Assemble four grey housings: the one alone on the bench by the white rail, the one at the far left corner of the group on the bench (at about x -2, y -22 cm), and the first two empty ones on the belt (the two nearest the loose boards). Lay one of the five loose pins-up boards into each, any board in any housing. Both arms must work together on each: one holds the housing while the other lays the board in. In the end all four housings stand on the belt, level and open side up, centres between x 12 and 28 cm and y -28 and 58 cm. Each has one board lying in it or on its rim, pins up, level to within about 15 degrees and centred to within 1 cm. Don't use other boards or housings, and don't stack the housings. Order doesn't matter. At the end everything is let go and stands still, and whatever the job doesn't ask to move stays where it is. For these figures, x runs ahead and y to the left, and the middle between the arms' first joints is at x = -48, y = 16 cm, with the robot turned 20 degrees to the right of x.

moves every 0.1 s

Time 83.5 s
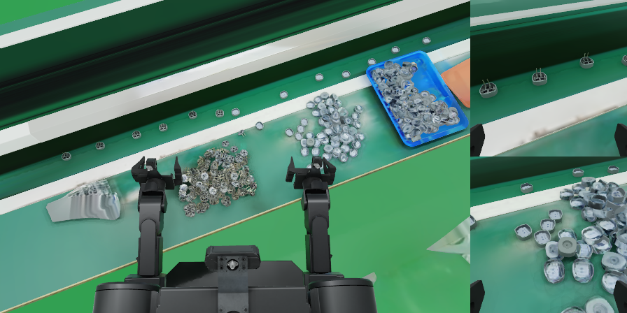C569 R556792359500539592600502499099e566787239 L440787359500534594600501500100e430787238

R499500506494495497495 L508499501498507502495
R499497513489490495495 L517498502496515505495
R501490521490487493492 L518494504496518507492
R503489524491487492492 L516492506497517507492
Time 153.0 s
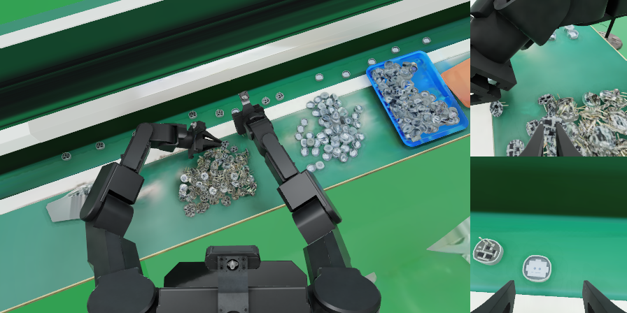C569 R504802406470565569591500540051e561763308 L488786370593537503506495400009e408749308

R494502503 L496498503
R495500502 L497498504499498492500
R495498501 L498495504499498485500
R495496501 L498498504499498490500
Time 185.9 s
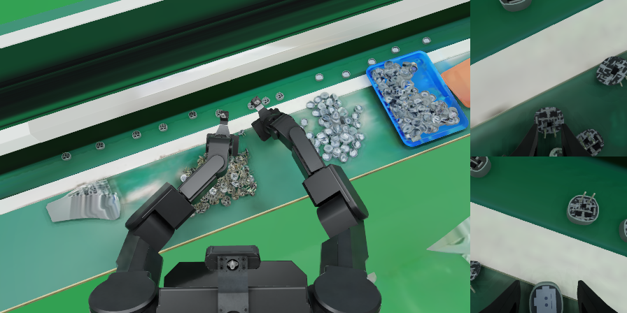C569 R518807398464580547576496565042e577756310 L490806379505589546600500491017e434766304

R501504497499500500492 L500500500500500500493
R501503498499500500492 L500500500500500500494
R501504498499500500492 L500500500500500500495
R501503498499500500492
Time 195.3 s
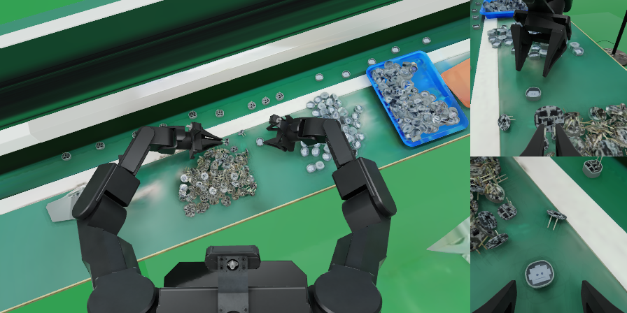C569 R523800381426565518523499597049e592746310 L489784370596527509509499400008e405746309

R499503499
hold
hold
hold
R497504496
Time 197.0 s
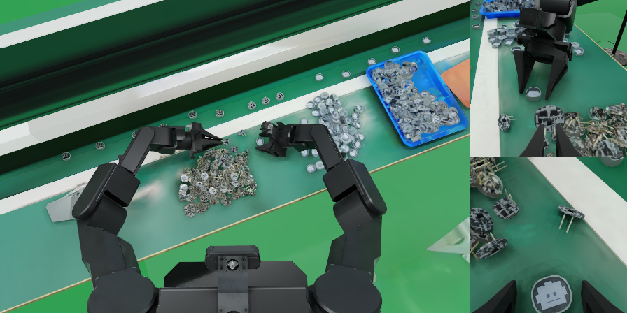C569 R518809380426565518524500597049e586749311 L489784370596527509509499400008e405746309

hold
R500499501500500500495
R500499501500500500495
R500499501500500500492
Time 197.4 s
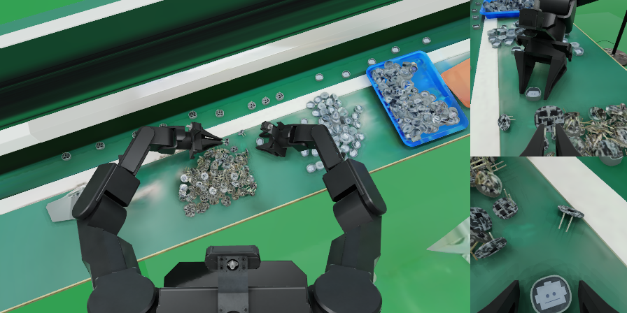C569 R518809380426565518524500597044e586749311 L489784370596527509509499400008e405746309

R500499501500500500492
R500499501500500500492
R500499501500500500492
R500499501500500500492
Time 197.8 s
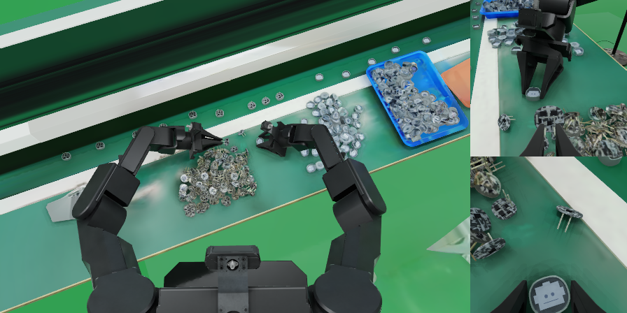C569 R518809380426565518524500597031e586749311 L489784370596527509509499400008e405746309

R500499500500500500492
R500499500500499500493
R500499500500499500495
R500500501500500500495
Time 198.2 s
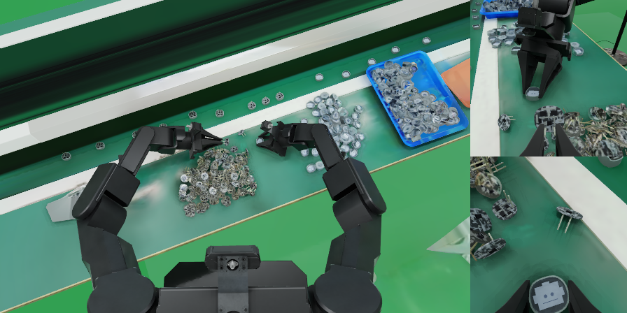C569 R518809380426565518523500597028e586749312 L489784370596527509509499400008e405746309

R500500500500500500506
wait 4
R500492500
R500483500
R500474498501499498500
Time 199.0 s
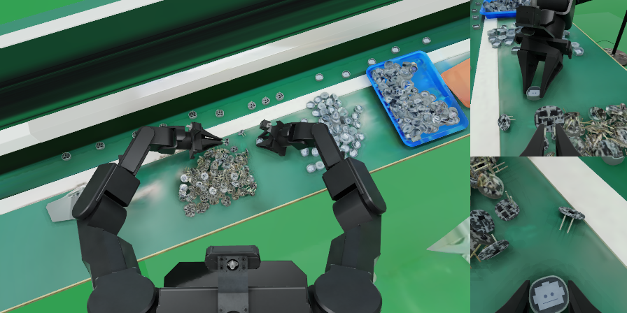C569 R518808380428567516523502597028e586749312 L489784370596527509509499400008e405746309

R498466497503498496500
R502469494504497491500
R503474491504495488500
R500477488503494487500
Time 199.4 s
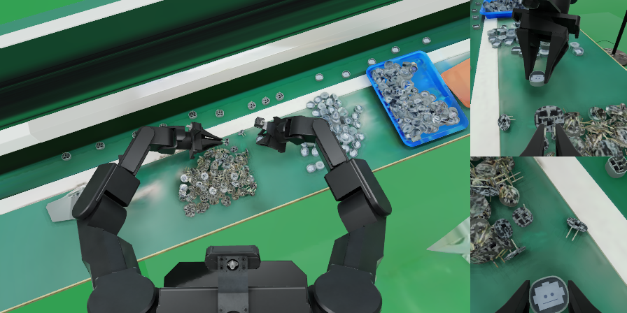C569 R517798378437576514519498598028e589748310 L489784370596527509509499400008e405746309

R498478488503494486500
R499480488503494487500 L515502503499499500500
R499480491504495490500 L527504505499498500500
R501483493503496491500 L535504504
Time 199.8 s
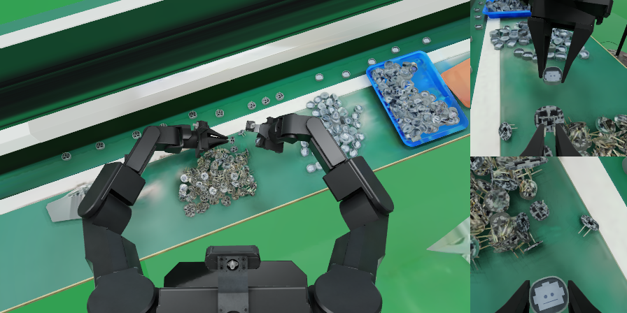C569 R516793373452587512512493599028e590746312 L495784372596527510511499401008e408748310

R502489495502497495500 L522503501
R501492499502498498500 L513504501499499500500
R503496500 L511503502
R503497500 L515502500
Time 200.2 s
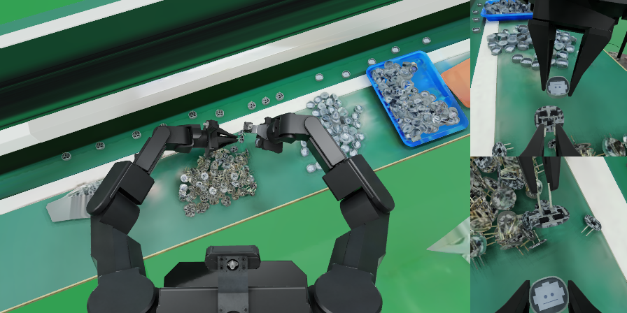C569 R516791372455589511510492599028e590745312 L501785373596527511512498401008e413749312

R503496500 L516502498
R503496500 L511503498
R503497500 L507504499
R502498500 L507504498
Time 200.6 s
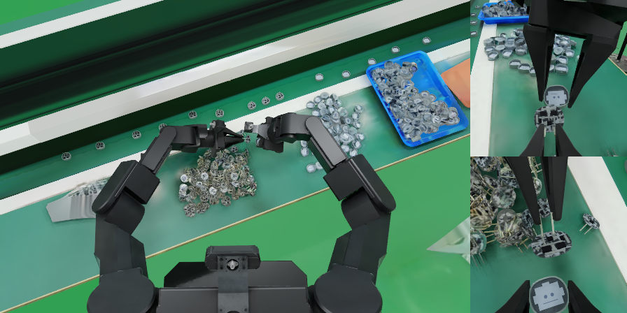C569 R517791372455589512510492599028e590744312 L506785373596526511512499401008e416750313

L508503497
L509503497
L508503497
L505503496
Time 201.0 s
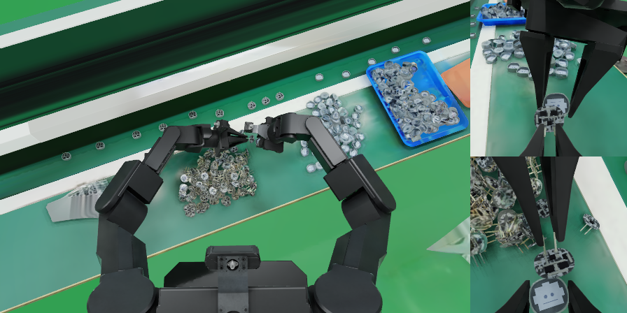C569 R517790372455588512510491599028e591744312 L509784373596526511512499401008e418750313

L502503497
L500502498
L500502498
L500503498
L500503497
L500502498
L500502498
L500502498
L500502498
L500501499
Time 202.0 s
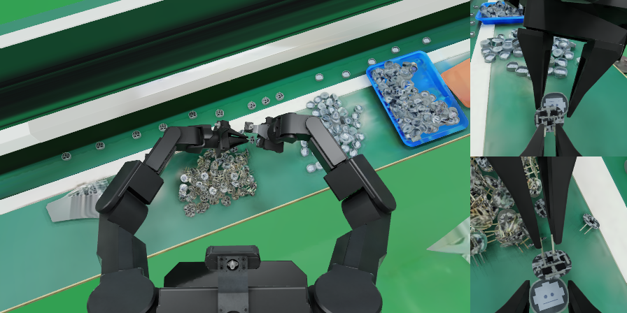C569 R517790372455589512510491599028e591744312 L509785373596526511512498401008e418750313

L499500500
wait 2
L502500499
L504499498
L505499497
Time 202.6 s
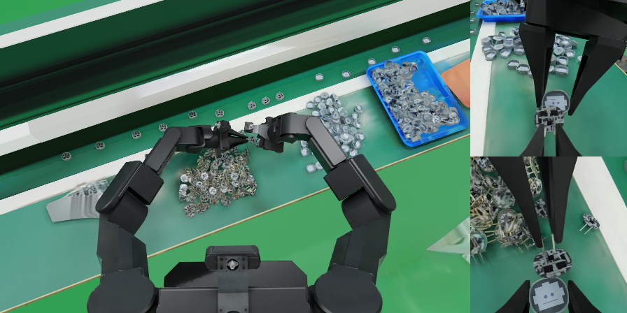C569 R517790372455589512510491599028e591744312 L509786373596527512513498401008e418751313

L506498496
L508497497
L509497498
L509497497
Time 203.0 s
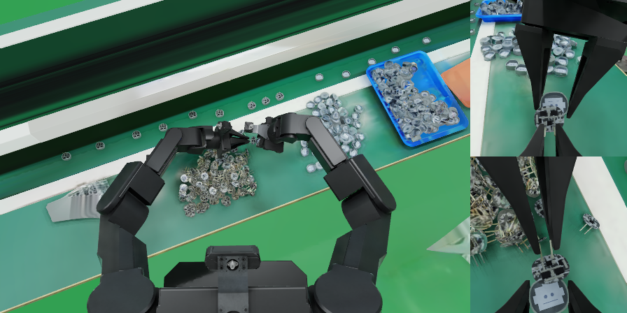C569 R517790372455589512510491599028e591744312 L510786373596527512513498401008e418751313

L509497497
L509498497
L511498497
L512498497
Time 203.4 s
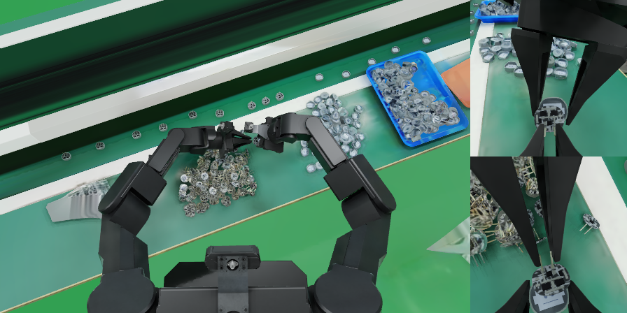C569 R517790372455589512510491599028e591744312 L512786372596527512513498401008e419751313

L511500497
L508501498
L505500498
L504501498
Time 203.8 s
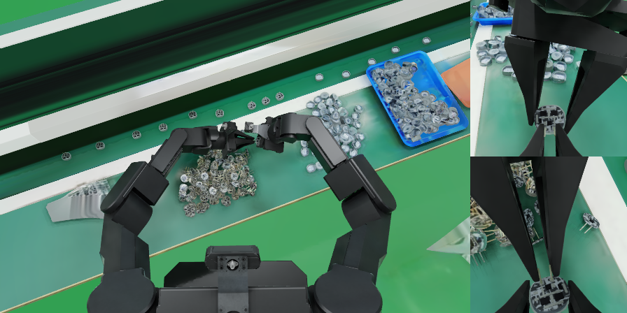C569 R517790372455589512510491599028e591744312 L514785372596526511512498401008e421752313

L503500499
L503501499
L503500498
L503500499
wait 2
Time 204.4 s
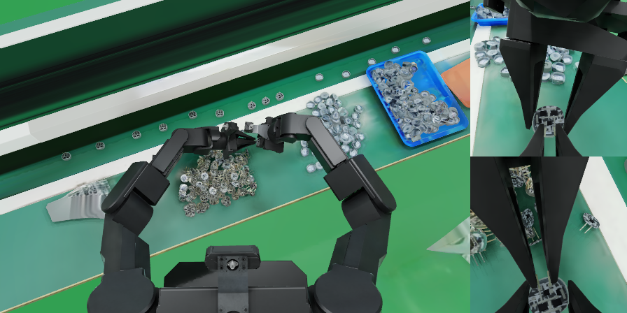C569 R517790372455589512510491599028e591744312 L515785372596526511512498401008e421752313

hold
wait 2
L500500500500499500508
L500500500500499500508
L499500499499500499507
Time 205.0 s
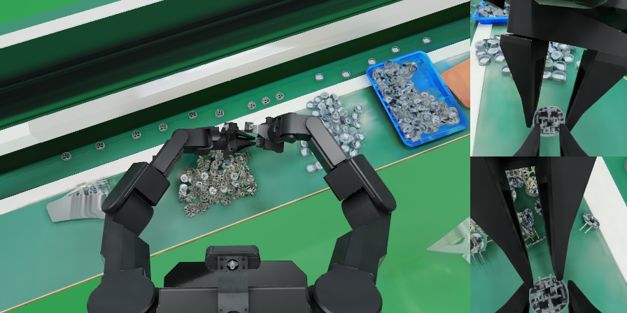C569 R517790372455589512510491599028e591744312 L515786372596527512513498401015e421752313

L499498500
L499499502
L499498502
L490494500
